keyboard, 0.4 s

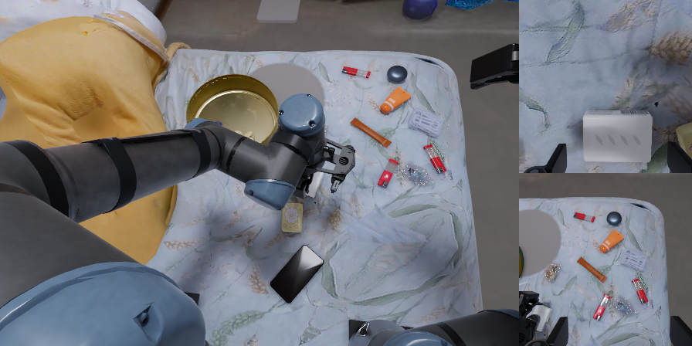R 312 329 285, 5 87 49, 100 0 -10, 88. L 84 707 333, 14 99 10, -42 15 -90, 87. Camera 777, -6 90 44, 100 7 0

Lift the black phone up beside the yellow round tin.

L> a4 s45 k4 q13
